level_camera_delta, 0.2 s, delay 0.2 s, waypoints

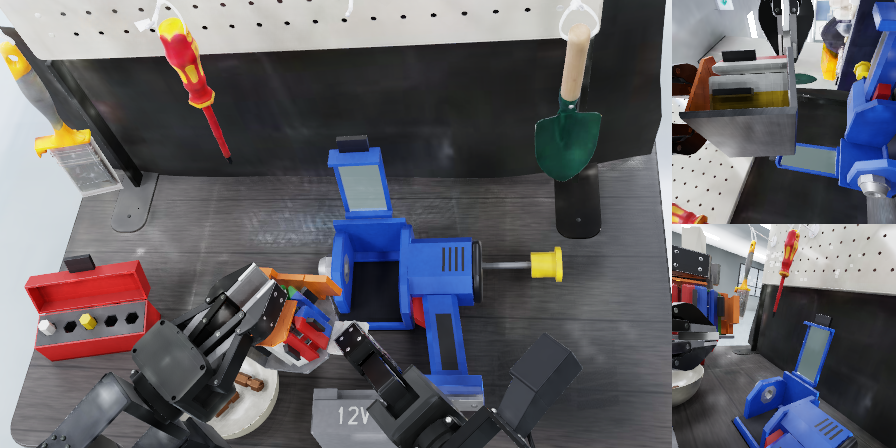R -115 691 292, -57 18 80, 27 96 -2, 7. L -193 628 324, 72 -11 69, -67 17 72, 22. Camera 856, -16 84 52, 98 19 0

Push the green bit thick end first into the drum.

R500500500500500500493 L496476502472485495501
